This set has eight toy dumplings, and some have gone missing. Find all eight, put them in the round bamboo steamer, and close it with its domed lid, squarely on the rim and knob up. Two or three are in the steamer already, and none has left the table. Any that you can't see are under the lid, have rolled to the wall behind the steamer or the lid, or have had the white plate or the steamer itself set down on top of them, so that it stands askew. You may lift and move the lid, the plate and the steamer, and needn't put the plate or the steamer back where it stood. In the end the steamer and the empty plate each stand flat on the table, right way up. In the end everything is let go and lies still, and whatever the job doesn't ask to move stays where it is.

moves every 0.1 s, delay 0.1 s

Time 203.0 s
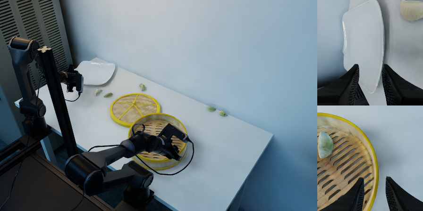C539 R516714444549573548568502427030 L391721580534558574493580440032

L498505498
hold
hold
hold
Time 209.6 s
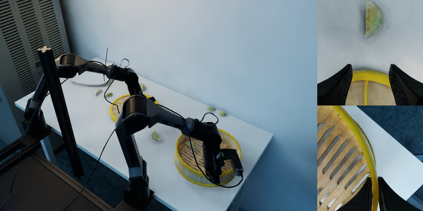C539 R551717411518598497505497400008 L488725500528595483414516451052

L518509473494508503500
L507505484496505502500
L503500490498503501500
L501497492498503500500
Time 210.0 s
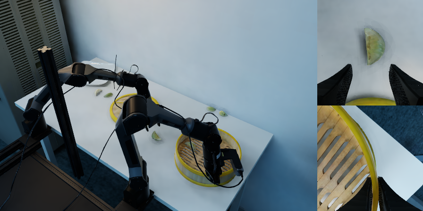C539 R551717411518598498505497400008 L494730493523594476411510456052

L501495493
L500495494
L500496494
L500496495
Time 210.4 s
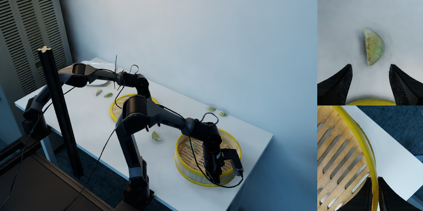C539 R551717411518598498505497400008 L494729492523594475410510457052

L501497497
L500499498
hold
hold
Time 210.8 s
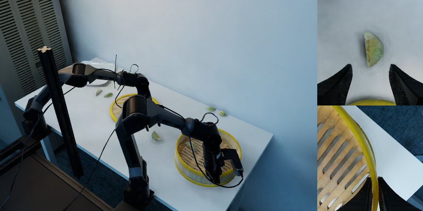C539 R551717411518598498505497400008 L494728492523594473410510458052

hold
L502508490498494502509
L505516480496488504509
L507525480497489503500
L509528484498493501500
L510523492499497499500
